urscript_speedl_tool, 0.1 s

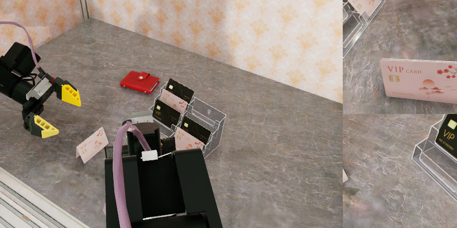R -70 567 506, -18 45 88, 98 0 20, 92. L -260 571 613, 88 34 -34, -40 12 -91, 92. Camera 652, 0 68 74, 100 0 0

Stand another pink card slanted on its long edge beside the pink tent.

speedl(in_tool([-0.064, 0.103, 0.036, -1.28, -0.06, 0.62]), a=5) # right
rq_move(0) # right
speedl(in_tool([-0.001, -0.001, 0.005, 0.00, 0.03, 0.00]), a=5) # left
rq_move(1) # left
